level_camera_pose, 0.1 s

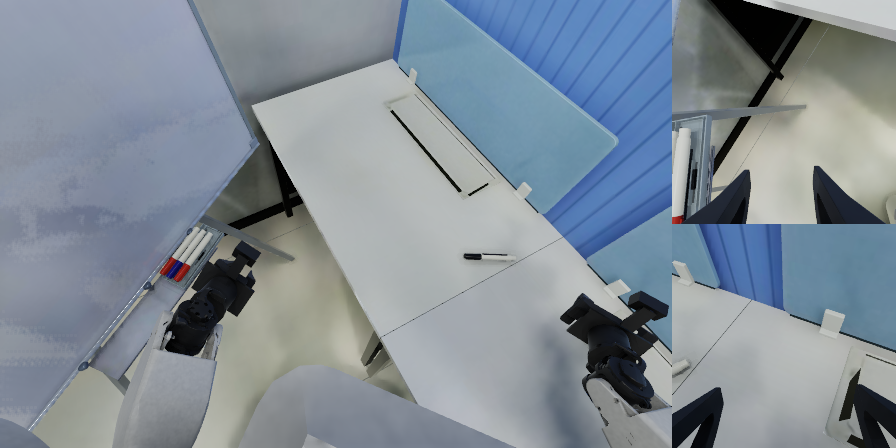R 534 661 178, 53 49 69, 79 -1 -61, 81. L -204 662 263, 9 69 72, 82 36 -45, 38. Base. Head 22 60. Camera 817, 0 87 49, 100 0 0
R634665294553549569579499439081 L449665316509569572582536455038 B500500500 E500500

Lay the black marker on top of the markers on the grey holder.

R634665294553549569579499439082 L456666319511571570582533454039
